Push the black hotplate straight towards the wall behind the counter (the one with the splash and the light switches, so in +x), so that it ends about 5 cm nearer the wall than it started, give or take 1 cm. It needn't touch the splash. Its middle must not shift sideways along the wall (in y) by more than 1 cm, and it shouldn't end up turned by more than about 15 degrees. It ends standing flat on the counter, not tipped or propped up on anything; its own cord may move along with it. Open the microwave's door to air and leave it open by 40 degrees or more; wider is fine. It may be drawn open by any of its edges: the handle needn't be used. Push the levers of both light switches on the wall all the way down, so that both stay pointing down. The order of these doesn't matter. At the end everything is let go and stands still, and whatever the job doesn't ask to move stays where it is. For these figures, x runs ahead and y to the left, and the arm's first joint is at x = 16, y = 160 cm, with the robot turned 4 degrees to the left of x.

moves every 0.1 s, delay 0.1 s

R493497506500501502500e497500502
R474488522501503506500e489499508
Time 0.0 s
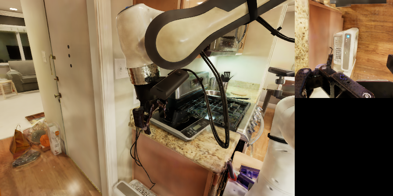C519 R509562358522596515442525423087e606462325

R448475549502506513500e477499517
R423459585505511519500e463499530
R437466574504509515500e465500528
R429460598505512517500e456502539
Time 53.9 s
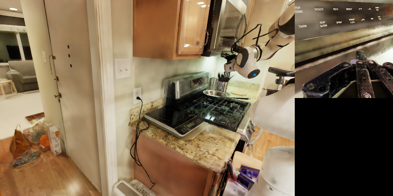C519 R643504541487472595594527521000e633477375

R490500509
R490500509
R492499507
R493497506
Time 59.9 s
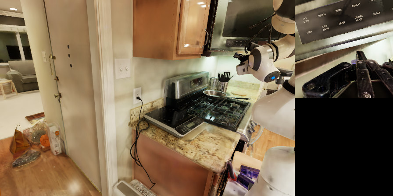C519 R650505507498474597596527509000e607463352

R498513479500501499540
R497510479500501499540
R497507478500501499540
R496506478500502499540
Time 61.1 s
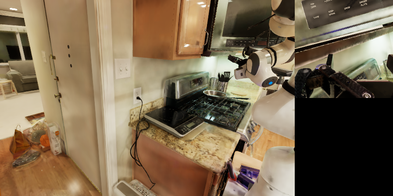C519 R646510504498474597596528509088e605463351

R502501483
R502500486
R501499491
R500499496
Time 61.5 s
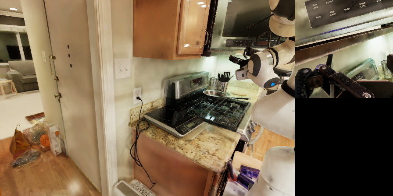C519 R646510500499474597596526508088e602463349

hold
R500501503
R501502504
R501502504
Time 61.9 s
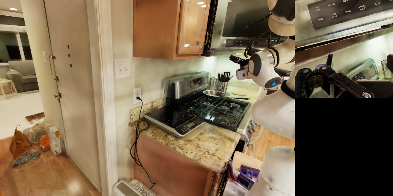C519 R646509499499474597596527508088e600463348

R501502504
R501502504
R501502504
R501502504
R501502504
R501502504
R501501504
R501500503
R500498503
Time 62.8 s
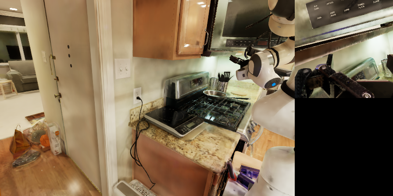C519 R646510499499475597596528508087e601463348

R500498502
hold
hold
hold
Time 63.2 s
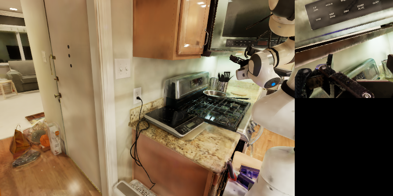C519 R647510500499474597596528508087e602463349

hold
hold
hold
hold
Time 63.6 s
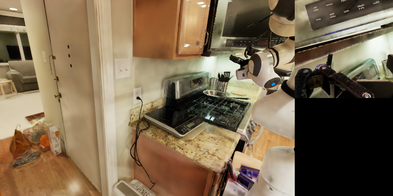C519 R647510500499474597596528509087e602463349

done
